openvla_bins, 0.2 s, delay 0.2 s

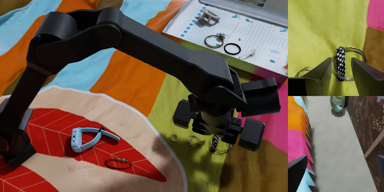R 639 197 167, 48 2 88, 77 46 -43, 86. L 176 92 613, 26 43 86, 88 26 -40, 24. Camera 549, 0 -69 -72

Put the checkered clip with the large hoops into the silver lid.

128 128 128 128 128 128 255 128 129 131 128 128 128 74
